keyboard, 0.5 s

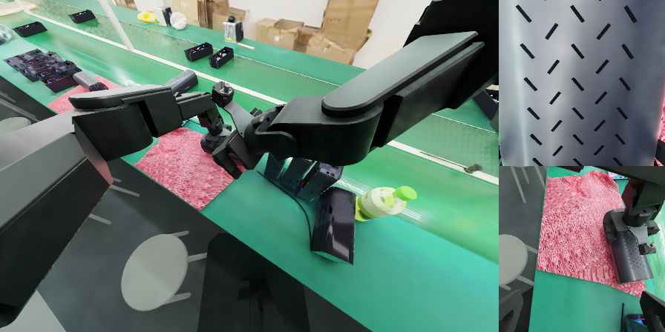R -41 259 206, -61 70 37, 53 0 85, 100. L -124 524 417, 16 98 -6, -38 0 -92, 92. Base. Camera 585, 0 86 50, 100 0 0

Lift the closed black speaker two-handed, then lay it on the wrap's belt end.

L> d6 f1 w1 l1 z8 B 0 0 0.1
